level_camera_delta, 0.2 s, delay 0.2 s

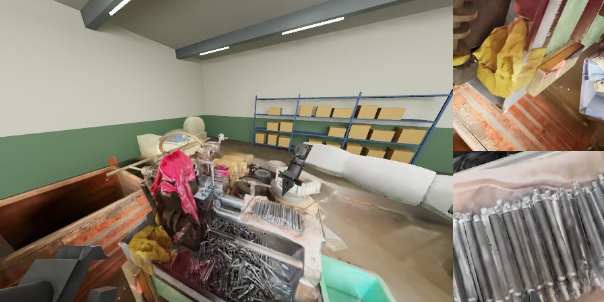R 261 387 476, -41 86 -31, -74 -11 67, 1. L -257 324 129, 1 83 55, 0 55 -83, 89. Base. Camera 487, 0 35 94, 100 0 0

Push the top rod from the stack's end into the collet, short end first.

R531525496506483507510 L500500500500500500500
